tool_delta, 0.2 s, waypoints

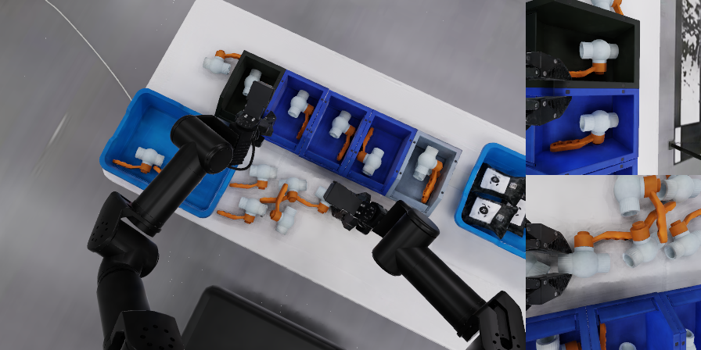R 200 1387 194, -26 92 31, 52 -13 84, 29. L 5 1343 418, 25 82 52, 90 0 -43, 23. Camera 1410, 0 98 19, 100 0 0

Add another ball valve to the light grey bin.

R500501500500500500471 L497501501500499500477
